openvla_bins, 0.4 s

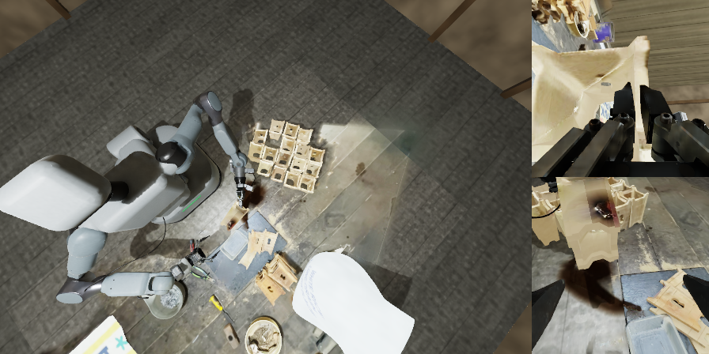R -290 376 1030, 70 -47 54, 62 77 -15, 101. L -146 190 1063, 4 99 -11, -10 -10 -99, 7. Camera 1449, 0 -17 -98

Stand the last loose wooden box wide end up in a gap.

116 145 133 129 125 160 255 160 53 140 184 152 108 0
